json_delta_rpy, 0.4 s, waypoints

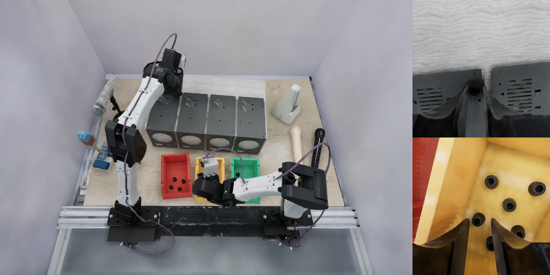R 127 24 25, 60 33 -73, 31 -94 -17, 30. L 485 146 203, 58 -10 -81, -17 -99 0, 17. Camera -143 22 970, 47 -1 -88, 0 -100 1

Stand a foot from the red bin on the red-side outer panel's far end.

{"right": {"position": {"x": 0.1, "y": -0.1, "z": 0.2}, "rotation": {"roll": 0.0, "pitch": -0.1, "yaw": 0.0}}, "left": {"position": {"x": -1.6, "y": -0.6, "z": -1.0}, "rotation": {"roll": 0.1, "pitch": 0.3, "yaw": -0.2}, "grip": 0.13}}
